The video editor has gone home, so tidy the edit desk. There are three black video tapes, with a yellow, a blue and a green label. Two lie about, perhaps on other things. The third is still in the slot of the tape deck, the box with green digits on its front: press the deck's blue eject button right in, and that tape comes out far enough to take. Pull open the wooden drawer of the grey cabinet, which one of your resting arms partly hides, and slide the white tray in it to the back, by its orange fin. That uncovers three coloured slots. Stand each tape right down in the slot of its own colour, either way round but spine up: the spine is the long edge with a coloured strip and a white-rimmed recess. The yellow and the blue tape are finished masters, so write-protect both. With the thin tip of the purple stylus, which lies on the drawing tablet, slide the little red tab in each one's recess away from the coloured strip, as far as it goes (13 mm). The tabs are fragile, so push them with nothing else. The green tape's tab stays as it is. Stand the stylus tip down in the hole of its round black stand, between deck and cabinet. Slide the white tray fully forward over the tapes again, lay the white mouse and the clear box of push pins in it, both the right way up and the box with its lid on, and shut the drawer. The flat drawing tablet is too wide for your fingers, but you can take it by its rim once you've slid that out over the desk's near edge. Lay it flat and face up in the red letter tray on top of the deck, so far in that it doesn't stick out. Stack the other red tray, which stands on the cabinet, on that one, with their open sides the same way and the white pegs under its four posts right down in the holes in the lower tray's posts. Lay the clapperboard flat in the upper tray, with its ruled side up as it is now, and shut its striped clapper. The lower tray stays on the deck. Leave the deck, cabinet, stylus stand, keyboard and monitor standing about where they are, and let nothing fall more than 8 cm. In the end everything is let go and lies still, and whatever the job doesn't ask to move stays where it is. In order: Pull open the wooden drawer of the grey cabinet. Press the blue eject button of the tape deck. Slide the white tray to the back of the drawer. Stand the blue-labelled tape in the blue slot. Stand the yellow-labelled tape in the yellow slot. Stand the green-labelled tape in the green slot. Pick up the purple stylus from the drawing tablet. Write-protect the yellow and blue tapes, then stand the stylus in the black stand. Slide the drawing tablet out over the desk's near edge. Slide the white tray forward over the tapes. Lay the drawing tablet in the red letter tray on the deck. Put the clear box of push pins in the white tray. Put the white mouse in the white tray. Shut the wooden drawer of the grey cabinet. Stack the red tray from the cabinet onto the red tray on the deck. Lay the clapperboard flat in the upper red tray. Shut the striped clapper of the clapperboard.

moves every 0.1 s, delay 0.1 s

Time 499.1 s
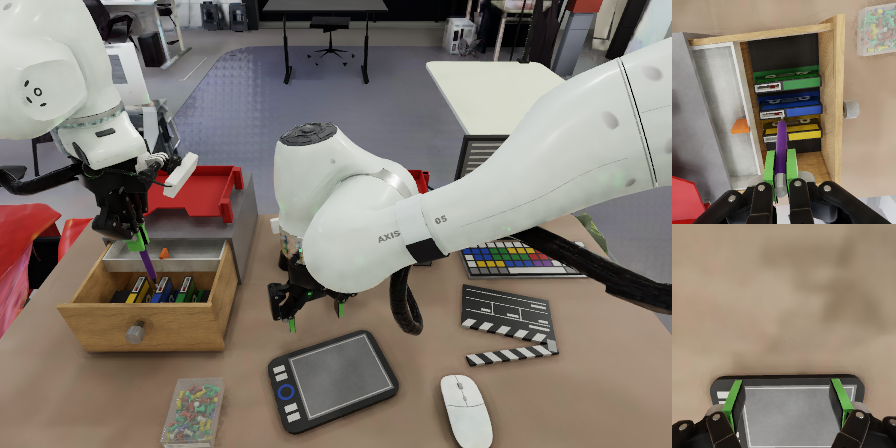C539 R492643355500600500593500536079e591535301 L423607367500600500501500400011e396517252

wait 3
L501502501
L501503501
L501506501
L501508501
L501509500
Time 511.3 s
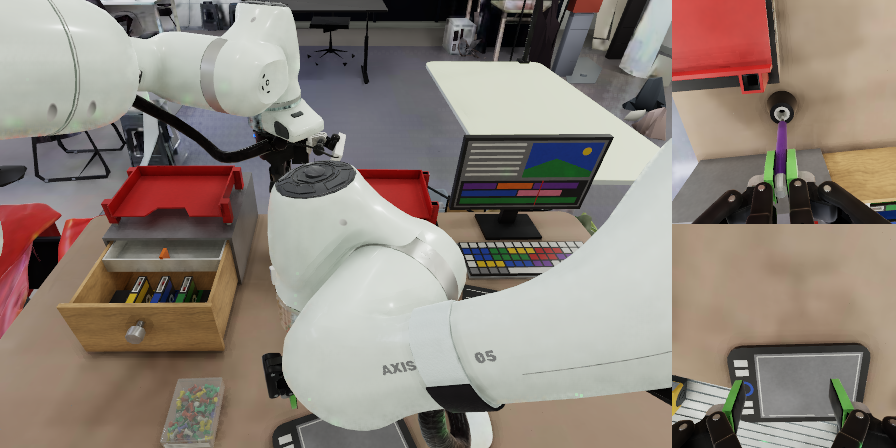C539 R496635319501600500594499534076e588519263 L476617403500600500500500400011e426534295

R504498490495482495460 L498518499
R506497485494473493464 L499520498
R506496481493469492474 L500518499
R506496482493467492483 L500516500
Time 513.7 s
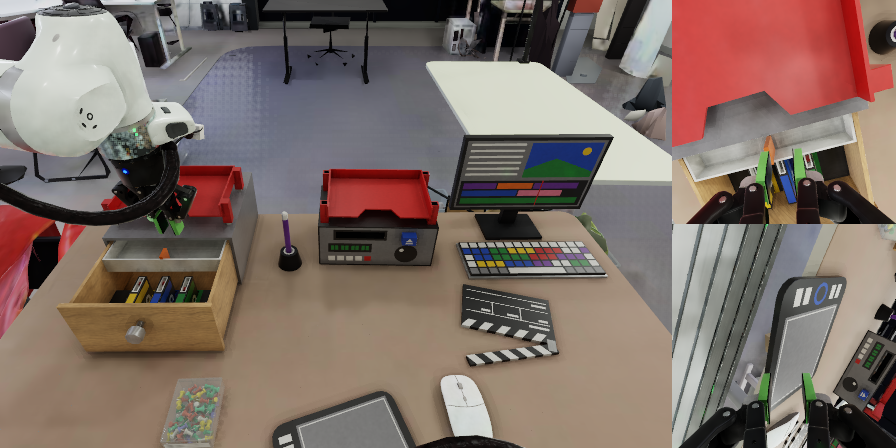C539 R509644289483556581464420548031e607553187 L427616382501599513600500492023e401518262

R505514496529496524500 L488512495501490500500
R503512494527496522500 L496503497501495500500
R503511494525496520500 L498500499
R503508495518497514500
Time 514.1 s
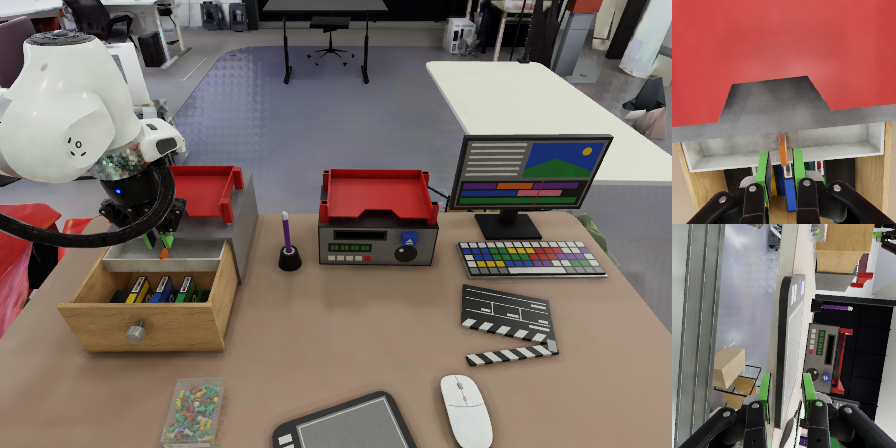C539 R511650288467512594492401509031e620591172 L424619381499599514600501500023e400517260

R501506496511498509500
R500501499503500505500
R499499500
Re497496499
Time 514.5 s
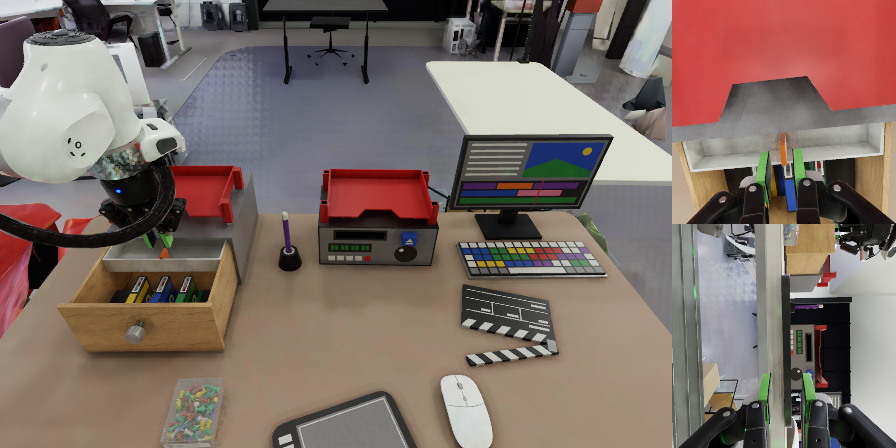C539 R512651288465500594500400500031e627605173 L424619381499599514600501501023e400517260

R499498499e498496499
hold
hold
hold
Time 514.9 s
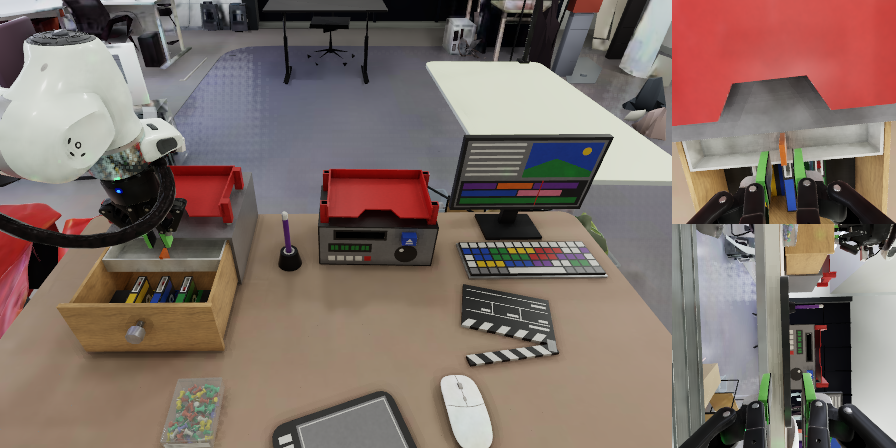C539 R511651287465500594500400500031e626604173 L424619381499599514600501501023e400517260

hold
Re492487497
Re484475495
Re476464494
Re475465496
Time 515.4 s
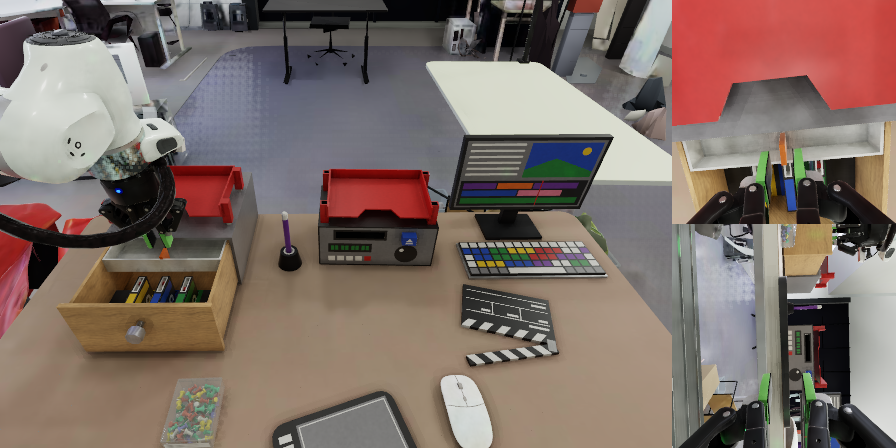C539 R512651288466500594499400500031e623598172 L424619381499599514600501501023e400517260

Re478468498
Re477464500
Re472458502
R498499502e468457504
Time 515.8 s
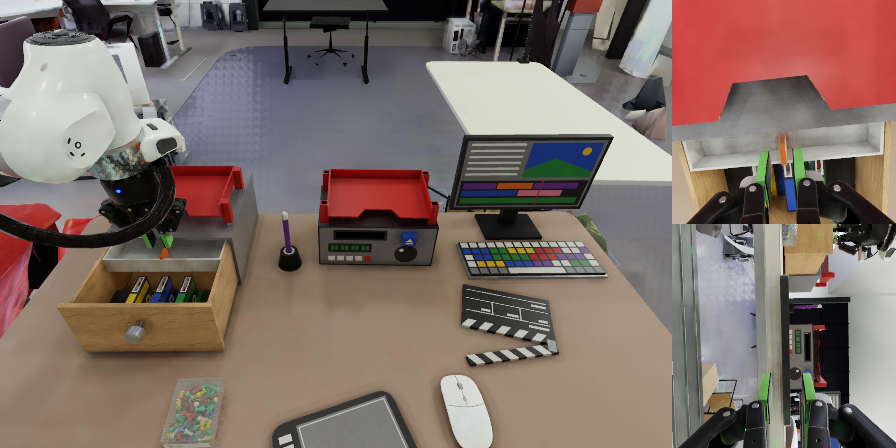C539 R512651287466500594499400499031e615587172 L424619381499599514600501501023e400517260

R497499501e469459506
R498499499e472460509
R499498498e473459511
R498498500e471459514
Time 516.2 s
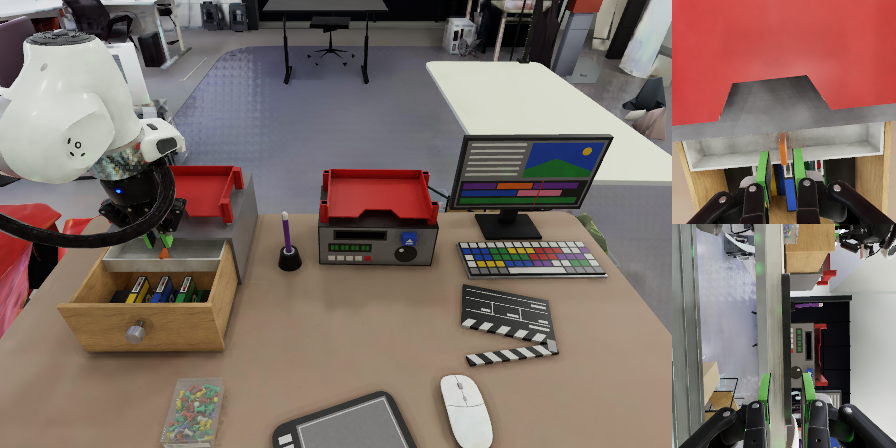C539 R512651287466499594499400499031e606575174 L424619381499599514600501501023e400517260

R497499501e468460516
R496499500e468461518
R497499498e471462520
R498499498e472463522
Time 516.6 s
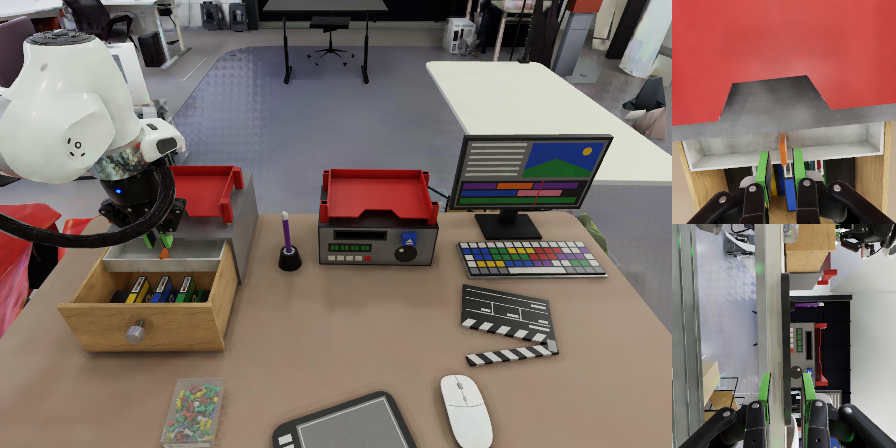C539 R512651287466500594499400499031e597564179 L424619381499599514600501501023e400517260

R498499500e471465524
R497499500e470465527
R496498499e471466529
R497498498e472468530
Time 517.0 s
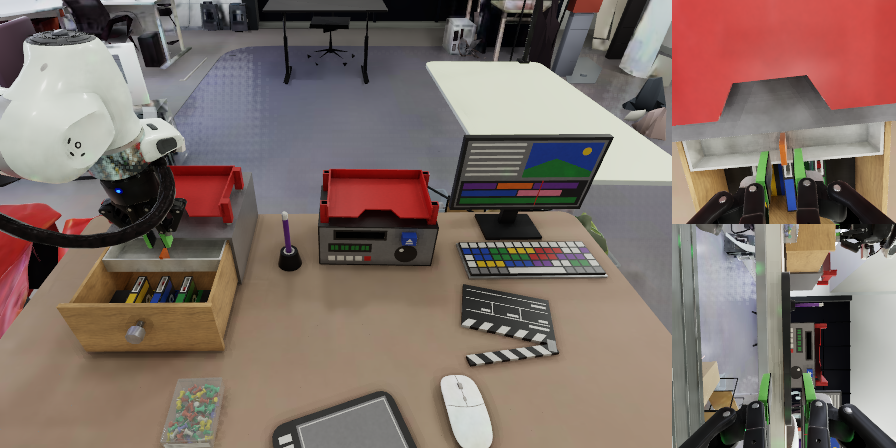C539 R512651288466500594499400499031e589554186 L424619381499599514600501501023e400517260

R497498499e473470532
R498499499e472472534
R497498499e472473536
R497497499e474474537
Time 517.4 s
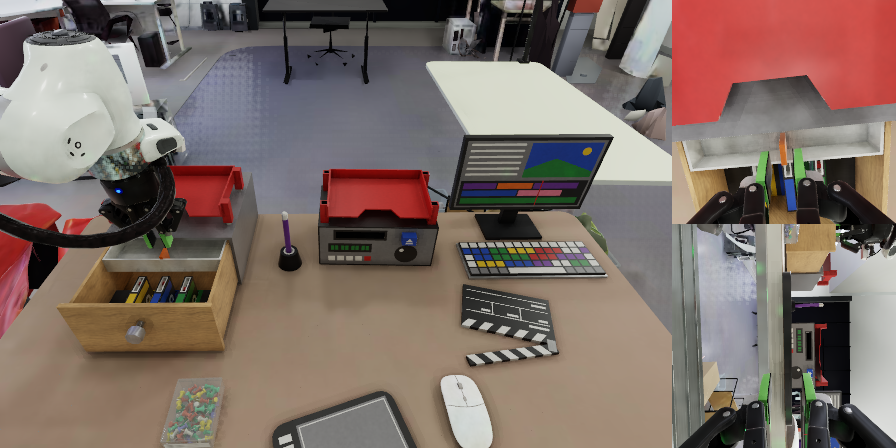C539 R512652288466500594499400499031e581546195 L424619381499599514600501501023e400517260

R497497499e475477538
R497498499
R497497498
R497497497
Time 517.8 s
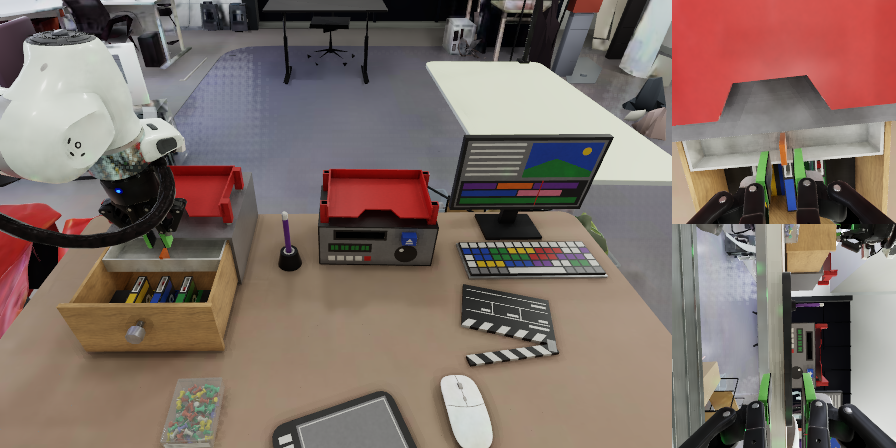C539 R512652288465500594499400500031e575541202 L424619381499599514600501501023e400517260

R499498499
hold
hold
hold
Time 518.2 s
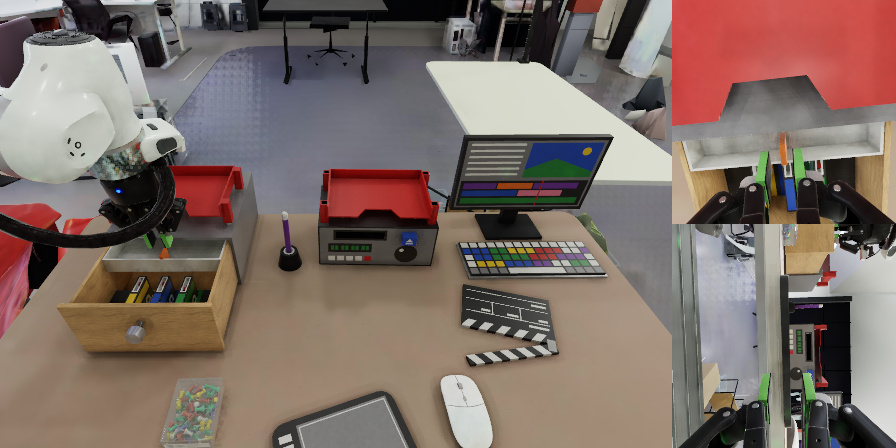C539 R511651288465500594500400500031e575540204 L424619381499599514600501501023e400517260

hold
hold
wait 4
R497500507 L500510500
R493500515 L500520501
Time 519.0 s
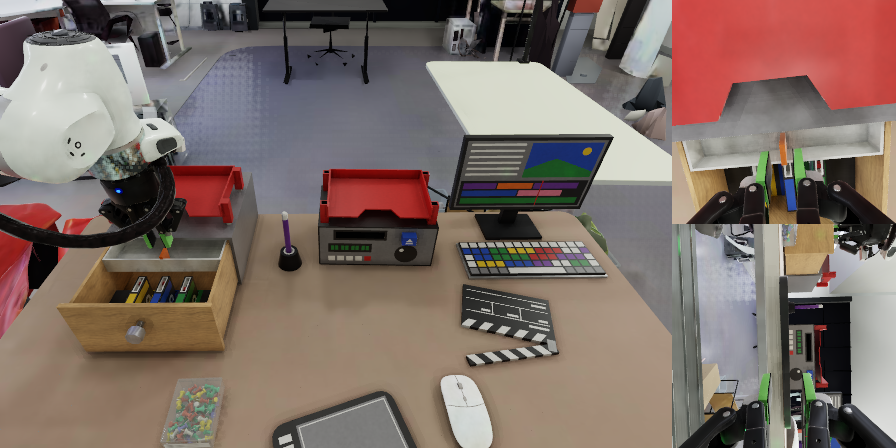C539 R511651288465500594500400500031e573540204 L424619381499599514600501501023e400517261

R490500521 L500527502
R490502521 L501526502500500499500
R494501511500499499468 L501514501500500499476
R498501503500499499468 L500505501500501499476
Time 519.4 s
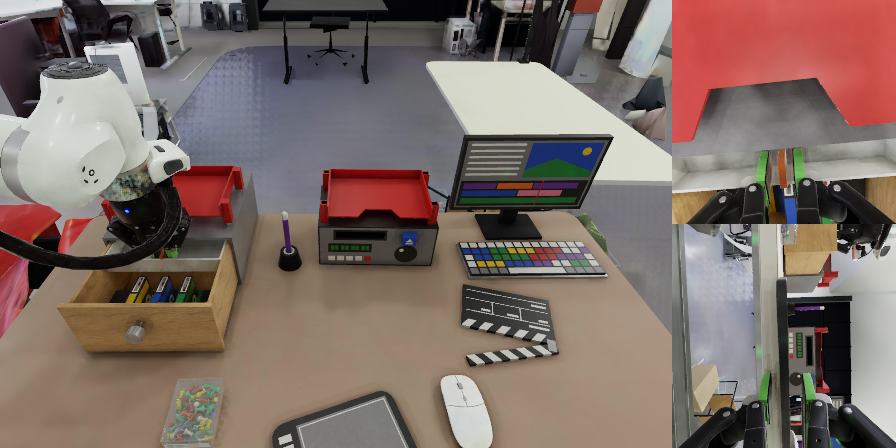C539 R508651296465500594499400500028e571541205 L424629381499599514600501501021e402518264

R500500498500500500471 L500499501500501500479
R501500499500500500480 L500499500500500500489
R501500500500500500490 L500500492500500500492
R500500500500500500491 L500500483500500500492
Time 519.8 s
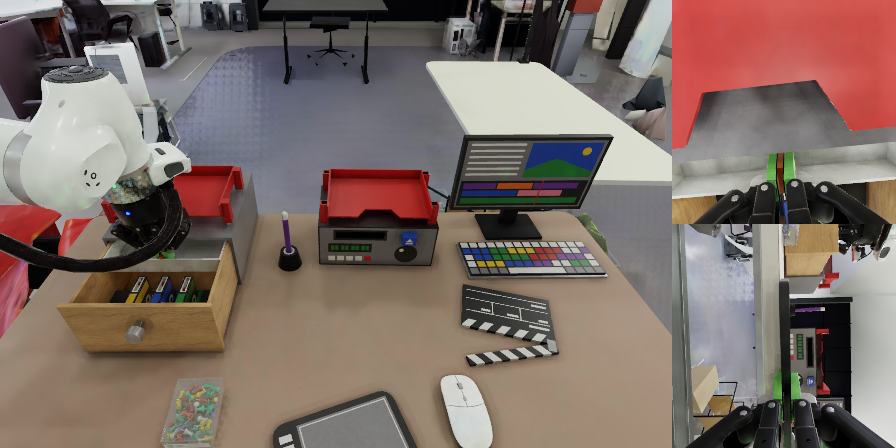C539 R508651295465500594500400500009e571541206 L424629381499599514600501500007e401518262

R500493500500500500491 L500500465500500500492
R500485500500500500491 L500500454
R501472503 L500500450
R501465507 L500500454
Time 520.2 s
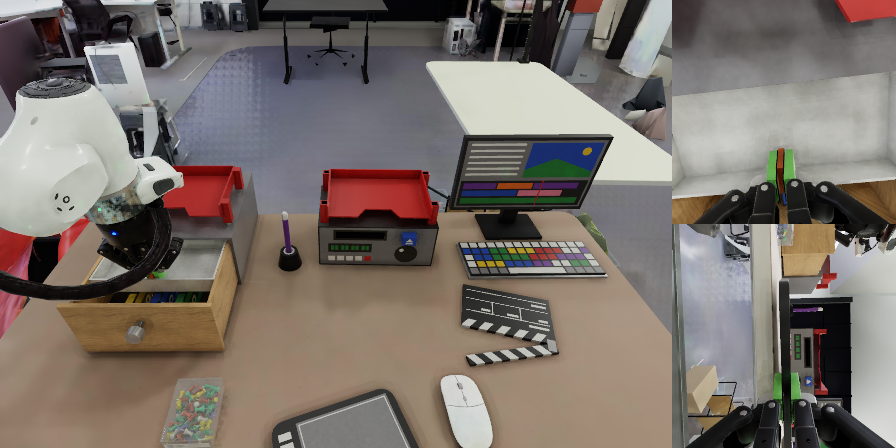C539 R508646295465500594500400500009e573537211 L424629364499599513600501500007e396517251

R504467528500503500491 L500499470
R506471545500504500491 L500499481
R506474558500505500491 L500499494
R506475558500505500491
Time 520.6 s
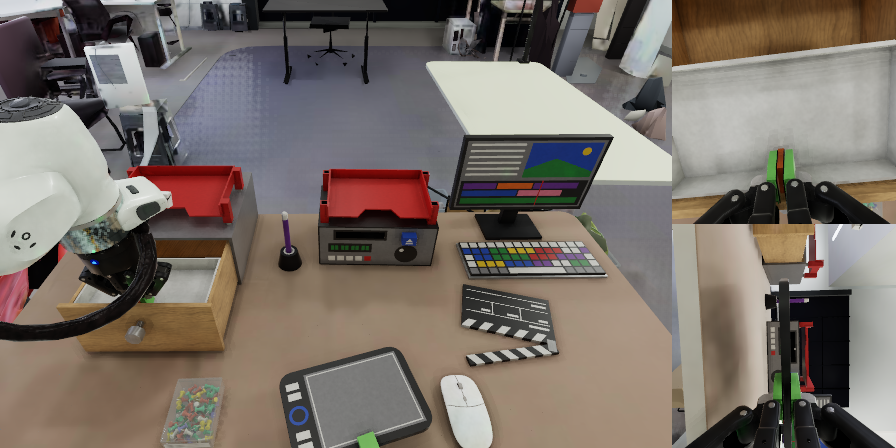C539 R511634311470500595500400500009e578526228 L424629355499599514600501500007e392518240

R506474560501505500491 L500499500500500500516
R506474560501505500491 L500499500500500500516
R506475559500505500491 L500484500500500500516
R505475559500505500491 L500470500500500500507
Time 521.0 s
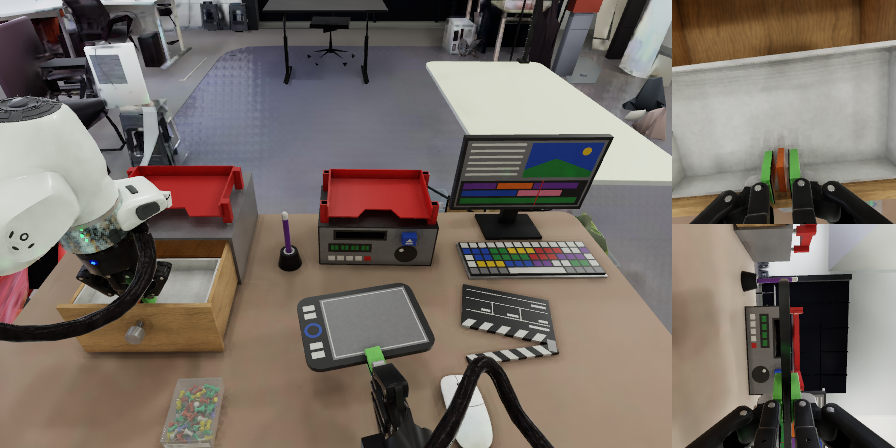C539 R514623337479499598500400499009e582520245 L424627355499599514600501500024e391519238

R505475559500505500491 L509461488499499500540
R502468557502504501491 L518465475498499500540
R504473557501505500491 L528499463498499499540
R510480565499506500491 L531529459497499499540
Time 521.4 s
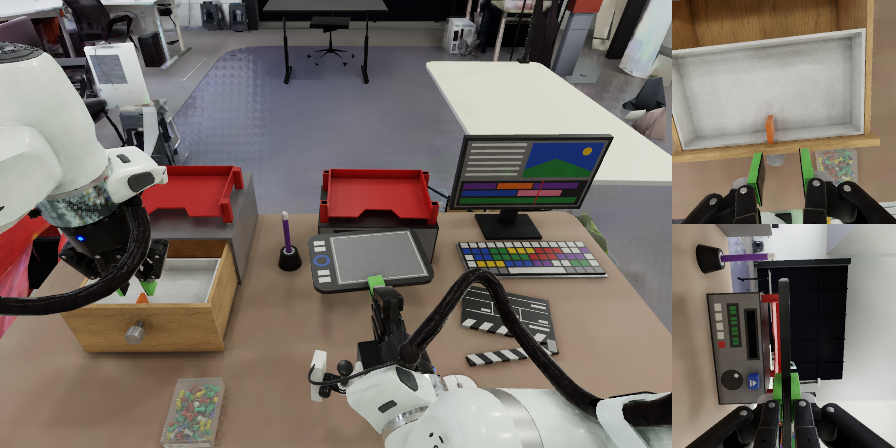C539 R518613361487499599500400498009e585520252 L430614346499599512600501501044e389520230

R505477563499505500491 L532550457497499499540
R502476558501505500491 L534543460499499499532
R506487561501505500491 L530535463499499499523
R508496565501506500491e540523585 L527535464498499499514
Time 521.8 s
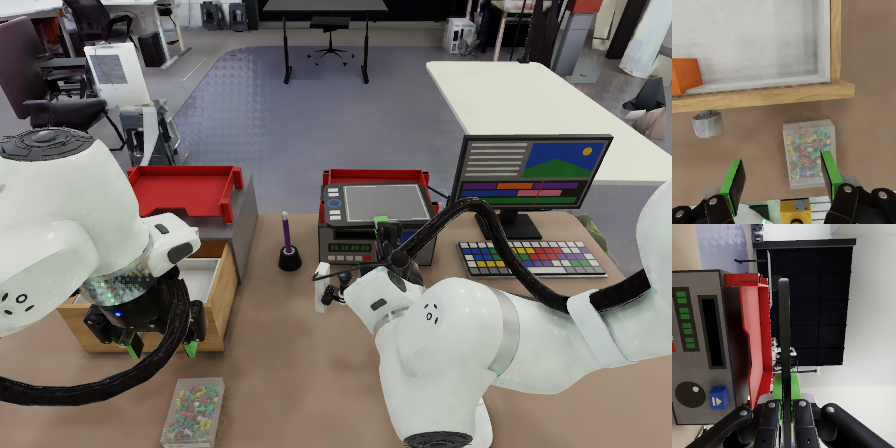C539 R521605386495499600500400498009e594522274 L443632328499600509600501503080e388521227

R505509555500504500491 L520526476499499499505
R499509542501503500491 L514516486
R497508523 L506506496
R499509516 L502502498
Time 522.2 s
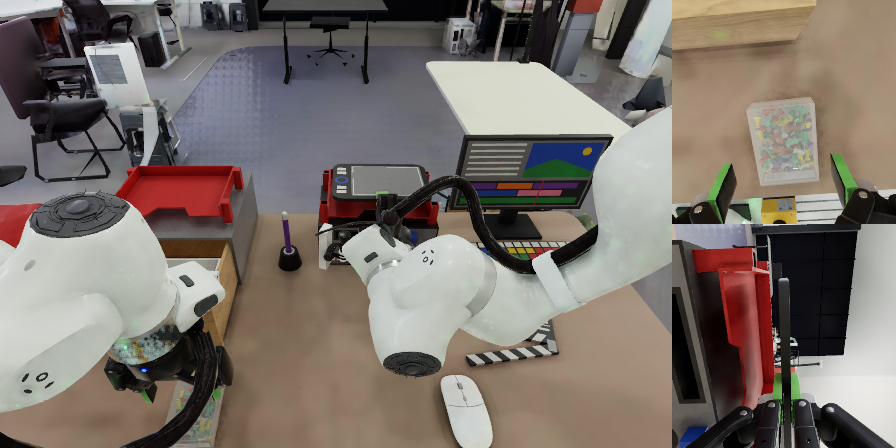C539 R523610405500499600500400499009e603530297 L448640321499600508600501504085e388521227

R499504507 L502501500
R499498503
R500495501
R500496501
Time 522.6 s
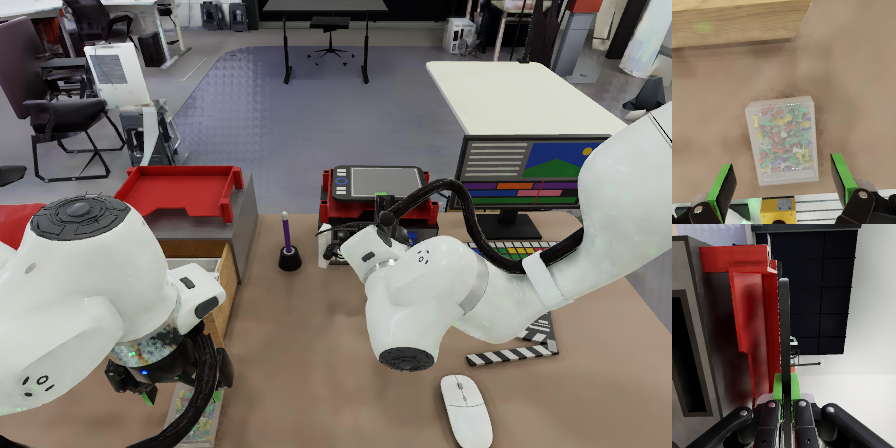C539 R522612406500499600499400499009e603533301 L448640321499600508600501504085e388521227

R501497501
R500498501
hold
hold
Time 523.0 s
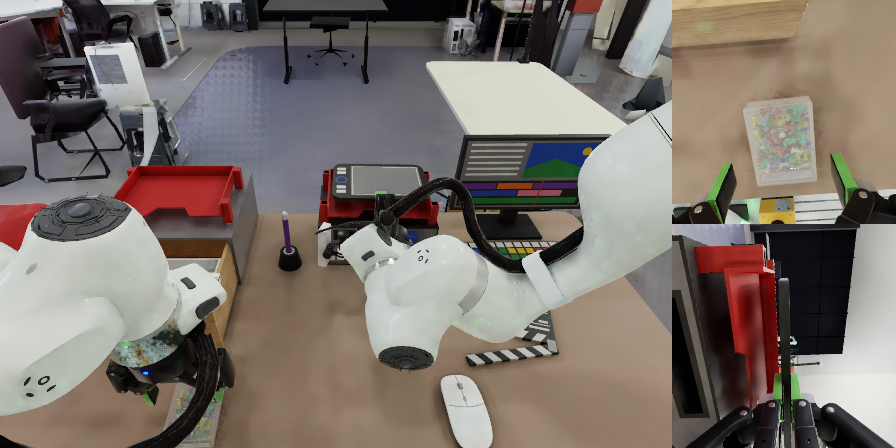C539 R522611407500499600500400499009e603533301 L448640321499600508600500504085e388521228

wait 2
R499501499
R497503497
R497506497
R499509499
R501509501
R500508501
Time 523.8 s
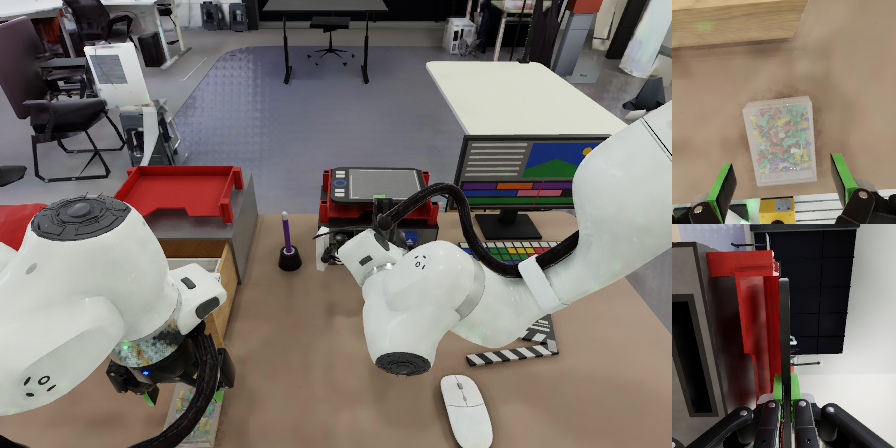C539 R522614406500499600499400499009e603534302 L449640321499600508600500504085e388521228

R499507500
R499508500
R499508501
R499508501
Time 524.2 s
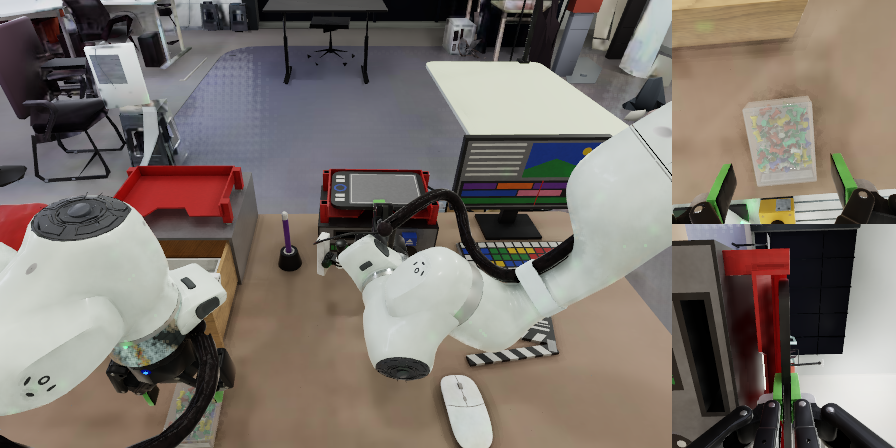C539 R522616406500499600499400499009e603536304 L449640321499600508600500504085e388521228

R499508501
R500508501
R499505501e495500500
Re495498498
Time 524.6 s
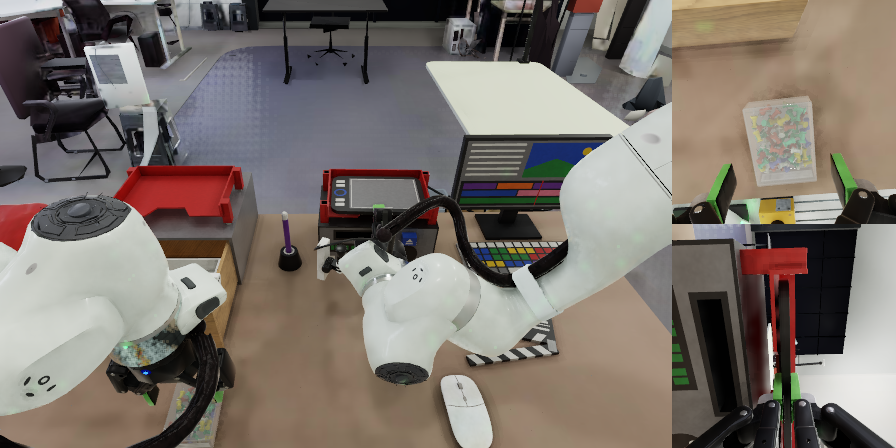C539 R522619406500499600499400499009e602537306 L449640321500600508600500504085e388521228

hold
hold
hold
hold
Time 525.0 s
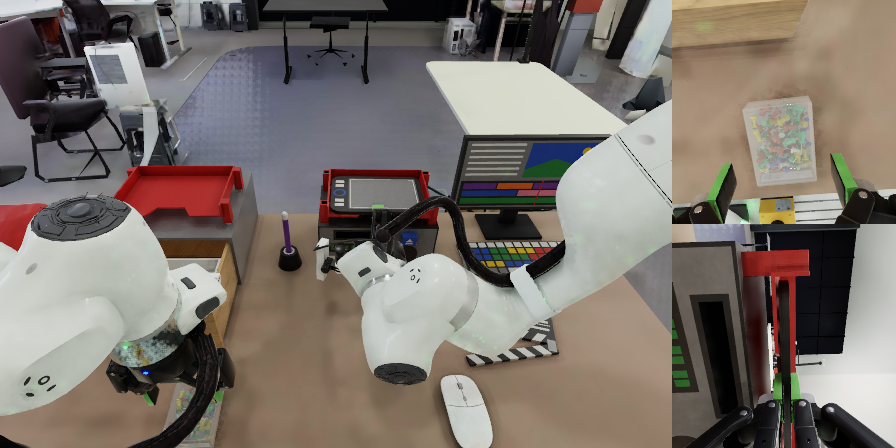C539 R522619406500499600500400499009e601537306 L449640321500600508600500504085e388521228

hold
hold
R500500500500499500514 L500506500
R500500500500500500513 L500512500
R500499500500500500513 L500523500499500501500
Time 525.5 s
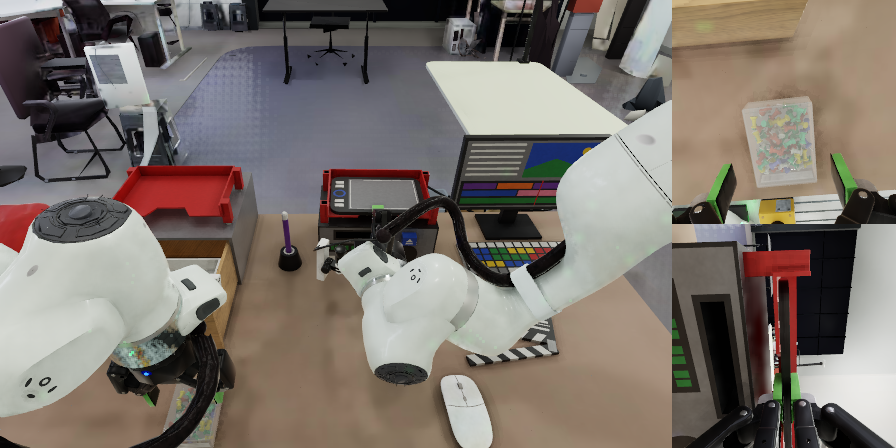C539 R522619406500498600500400498017e601537305 L449642320500600507600500503085e390520230

R501502499500500500505 L500529501
R500501491 L500526502
R500501484 L499518502
R500500471498501500500 L499506501501500500460
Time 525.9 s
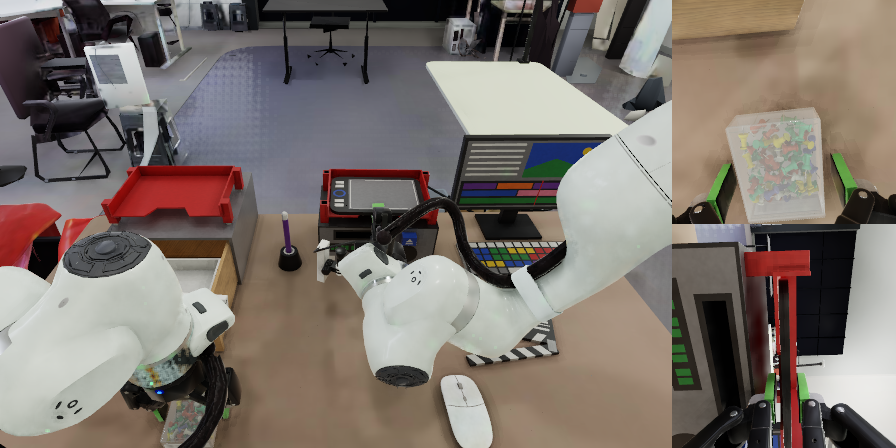C539 R521619403499498600500400498022e601535304 L449653320499600506600501503085e394518237

R502500464497502501500 L499501500501500500460
R504501468487508505500 L499499500500500500460
R508504477478514508500 L499499500500500501460
R506502484472516509500e505483474 L499499500500500501460
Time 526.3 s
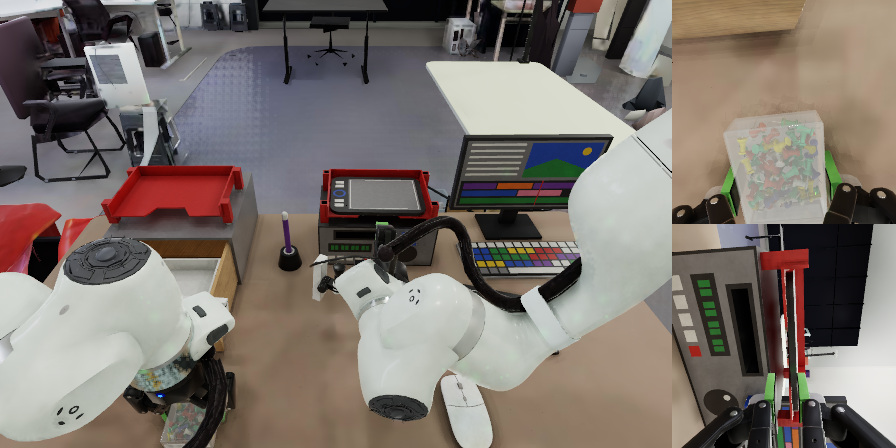C539 R523621390510517598508402516022e600530296 L449653321499600507600500503069e395518238

R507503484472516509500e506487479 L499499500500500501460
R513504481472514509500 L499491500500500500460
R517501481472511508500 L499484500
R525498482476506506500 L499467501
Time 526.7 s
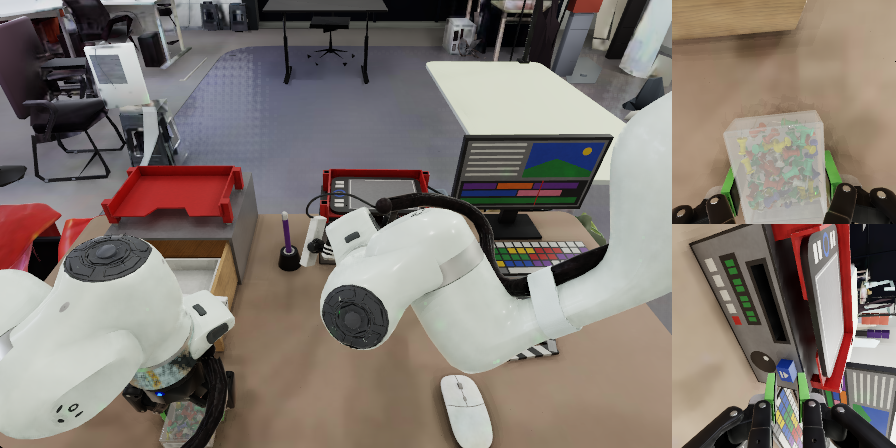C539 R527622383524556580527418550022e605525288 L448650321499600507600501503069e394519235

R517497487486502502500 L500476500
R522497484486500502500 L500469501
R533496477482497502500 L498461508
R549487477479494503500 L496442517
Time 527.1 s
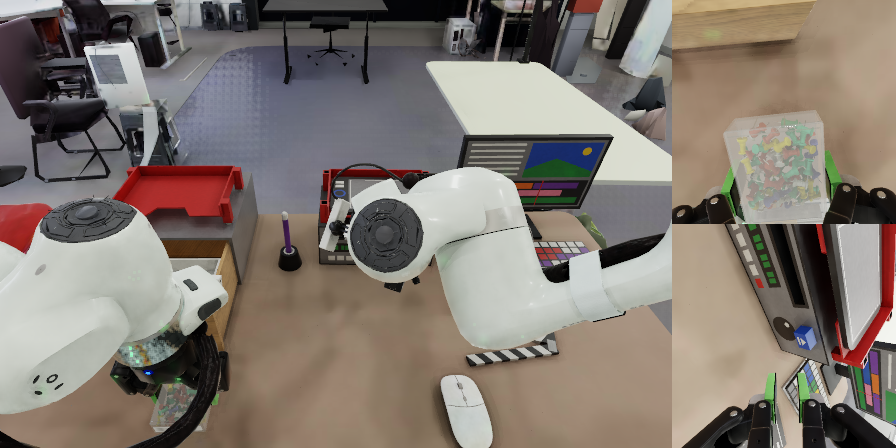C539 R537621376523574563530433568022e621526283 L448637323499600507600501503069e389521228

R557486476481490503500 L491443527
R556487471482487501500 L489455534500501501490
R557484472483487501500 L487465546
R557484473483487501500 L486470552499502500490
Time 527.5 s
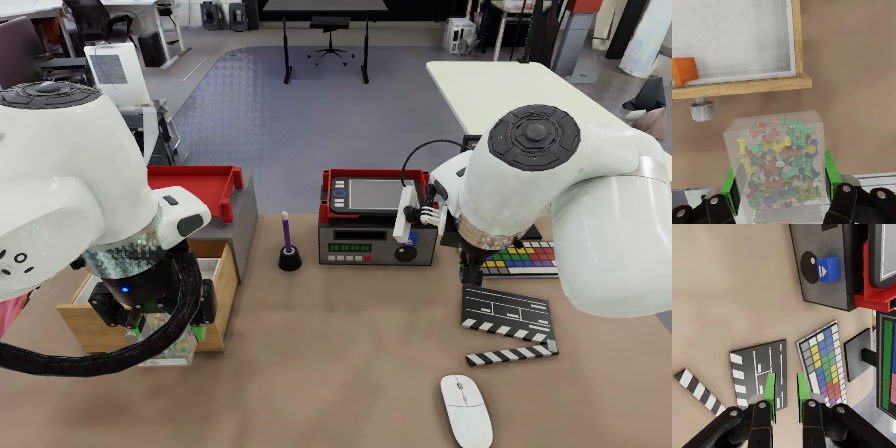C539 R561616366511590543519456588022e655540278 L444615337499600508600500503069e389521229

R557484473483487501500 L485480555
R557484472483487501500e539535464 L485486554
R557483473483487502500e530531465 L488511545500501501490
R557483474483487502500 L489532538
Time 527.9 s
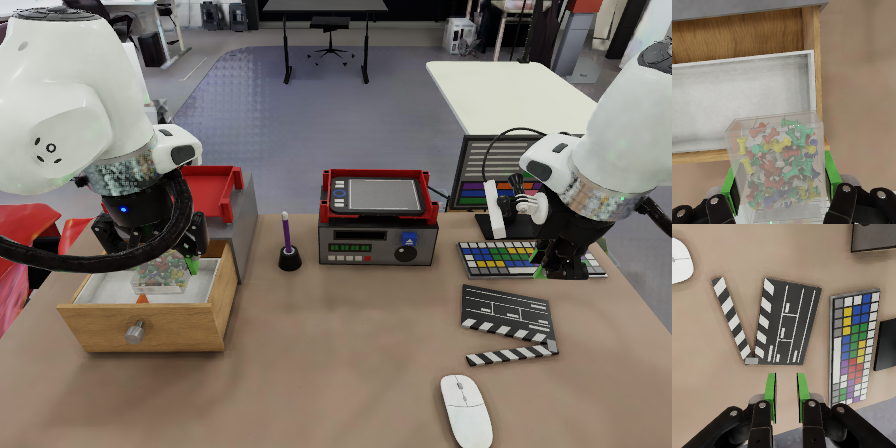C539 R585610354503598520501480598022e674555266 L438610358499600507600501501069e396518243

R550485477485488501500 L495539521
R543487481487490501500 L499527510
R527491487492493500500 L502508500
R518493492495496501500 L501502499
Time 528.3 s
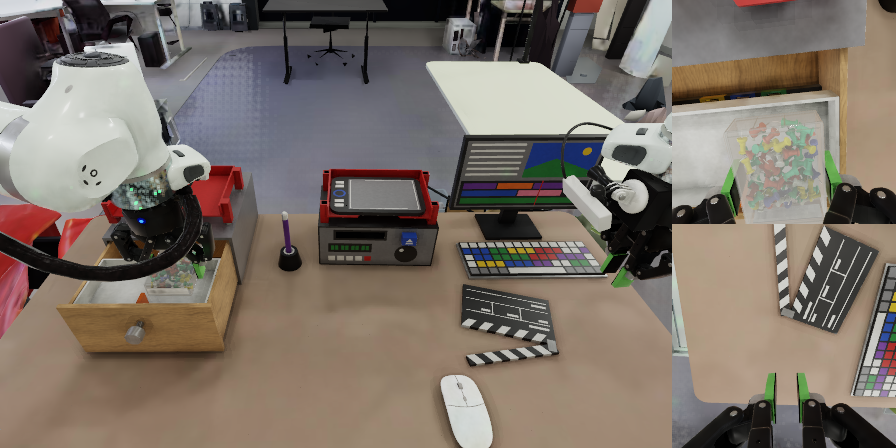C539 R603605346500600501487499599022e679562258 L436623364499600507600501501069e399517253

R506497496
R502498499
hold
hold
